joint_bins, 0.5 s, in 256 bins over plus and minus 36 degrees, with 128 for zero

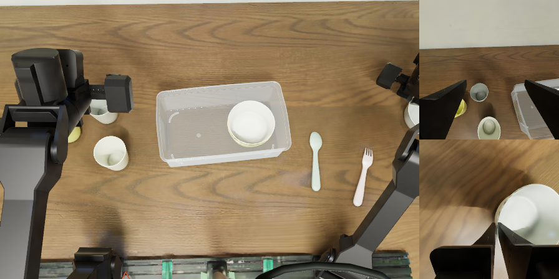R joints -26 137 117 -61 14 10, 426 -511 48, 2 -29 -96, -61 -77 22, 2. L joints 0 69 74 -44 1 1, 349 247 304, 78 -2 -63, -2 -100 0, 86. Camera 31 30 888, 32 -1 -95, 0 -100 1

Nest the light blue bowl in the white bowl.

137 111 150 87 129 138 0 128 128 128 128 128 128 255
